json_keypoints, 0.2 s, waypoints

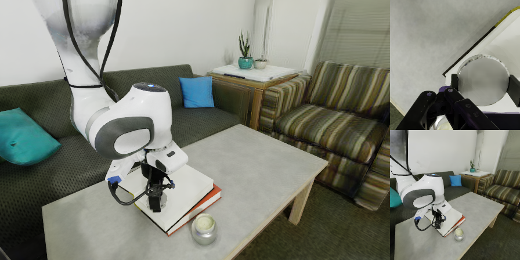R 512 9 126, -1 8 -100, 70 71 5, 64. Camera 275 -344 574, 67 58 -46, 65 -76 -1
{"arm": {"points": [513.9, -0.6, 245.5, 483.0, -20.8, 123.9, 541.9, 38.4, 127.8]}}

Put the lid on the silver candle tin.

{"arm": {"points": [533.5, -27.0, 244.9, 520.3, -34.4, 123.9, 551.2, -3.0, 126.6]}}
